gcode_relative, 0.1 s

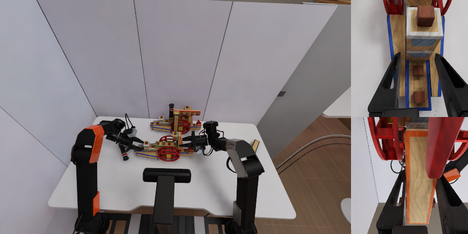R 360 -55 130, 0 97 -24, -100 0 1, 31. L 360 165 77, -2 -85 -52, -100 0 4, 40. Camera -100 -13 808, 70 -1 -72, 3 -100 4

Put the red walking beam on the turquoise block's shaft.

T1 G91 G1 X0.0 Y0.0 Z0.0 A0.0 B0.0 C0.0 S0.0
T2 G91 G1 X3.7 Y7.8 Z4.5 A0.9 B0.4 C1.2 S38.0
